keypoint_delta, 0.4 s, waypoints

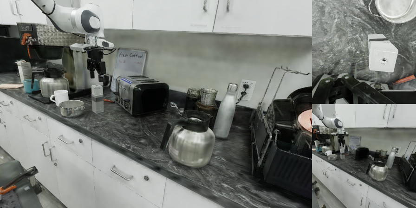R -303 193 814, -1 100 -2, -73 1 68, 88. Camera 379, 3 35 94, 100 -9 0

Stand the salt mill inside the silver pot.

R500556507467500525538499481
